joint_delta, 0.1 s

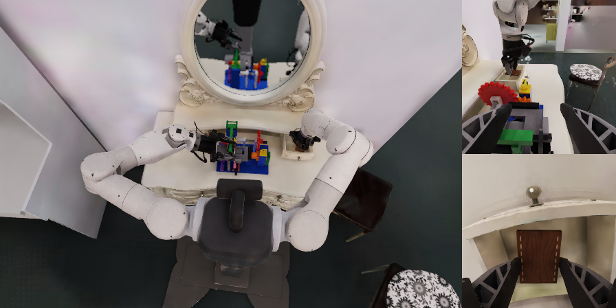R joints 28 -61 -74 -77 -15 -35 17, 507 -310 63, 14 -3 -99, 18 98 0, 45. L joints -12 -25 31 -111 -70 -3 -39, 364 30 215, 3 -92 -40, -100 -3 -1, 61. Camera -199 12 1242, 47 2 -88, 6 -100 1

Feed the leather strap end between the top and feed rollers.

R511503498495504495504455 L495489494492493510512501
